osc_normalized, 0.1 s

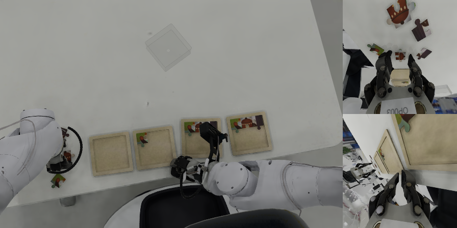R 335 15 16, 43 56 -71, -42 -57 -71, 6. L 410 306 21, -3 0 -100, 100 -8 -3, 40. Camera 131 59 1392, 24 -4 -97, -18 -98 0

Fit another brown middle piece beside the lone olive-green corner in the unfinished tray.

[0.000, 0.000, 0.000, 0.000, 0.000, 0.000, 0.87, 0.000, 0.000, 0.000, 0.000, 0.000, 0.000, 0.27]
